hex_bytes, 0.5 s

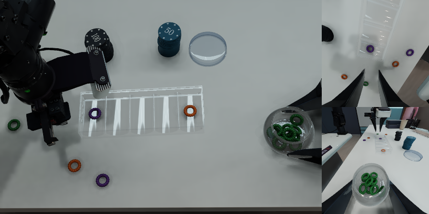R 159 660 286, -94 35 1, 1 0 100, 74. L -203 629 317, 11 99 3, 25 1 -97, 32. Camera 685, -6 89 45, 100 7 0

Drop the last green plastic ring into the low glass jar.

800800800800800800A0A59D72C80B80A7107EDA36
